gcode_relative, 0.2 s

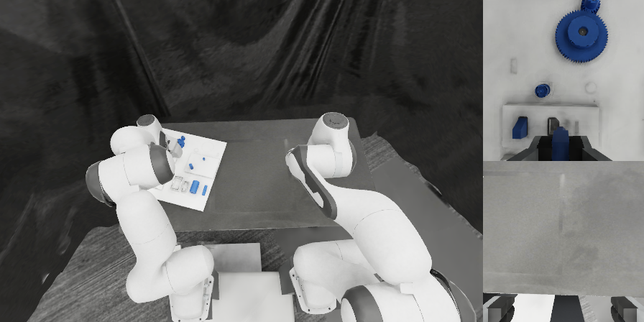R 334 -243 317, 2 1 -100, -1 -100 -1, 78. L 568 378 65, 0 1 -100, -31 -95 -1, 11. Camera -95 38 1197, 47 -3 -88, -7 -100 -1

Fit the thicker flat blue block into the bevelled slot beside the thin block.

T1 G91 G1 X0.0 Y0.0 Z0.0 A0.0 B0.0 C0.0 S78.0
T2 G91 G1 X-0.1 Y3.7 Z-4.0 A0.0 B0.0 C0.0 S0.0
